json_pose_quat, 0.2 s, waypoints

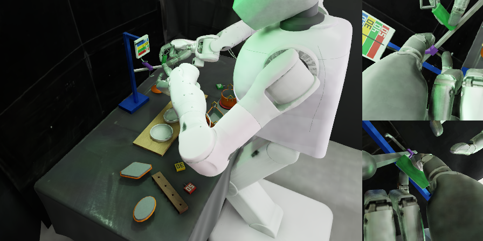R 518 -51 233, 41 78 -47, -91 38 -16, 17, tips -41 -83 196, -40 -108 195, -24 -79 95, -4 -81 90, 15 -87 80. L 486 16 237, 51 -86 5, 25 9 -96, 26, tips -45 79 195, -44 113 195, -25 78 98, -4 80 93, 15 85 83. Camera -16 879 870, 32 -66 -68, -90 -43 -2
{"right": {"position": [0.518, -0.051, 0.233], "rotation": [0.461, -0.510, 0.690, 0.225], "gripper": 0.017, "thumb": [-0.041, -0.083, 0.196], "index": [-0.040, -0.108, 0.195], "middle": [-0.024, -0.079, 0.095], "ring": [-0.004, -0.081, 0.090], "little": [0.015, -0.087, 0.080]}, "left": {"position": [0.486, 0.016, 0.237], "rotation": [0.284, -0.095, 0.681, -0.668], "gripper": 0.026, "thumb": [-0.045, 0.079, 0.195], "index": [-0.044, 0.113, 0.195], "middle": [-0.025, 0.078, 0.098], "ring": [-0.004, 0.080, 0.093], "little": [0.015, 0.085, 0.083]}}

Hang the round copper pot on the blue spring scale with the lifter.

{"right": {"position": [0.518, -0.051, 0.234], "gripper": 0.000}, "left": {"position": [0.482, 0.019, 0.240], "rotation": [0.290, -0.089, 0.682, -0.666], "gripper": 0.028}}
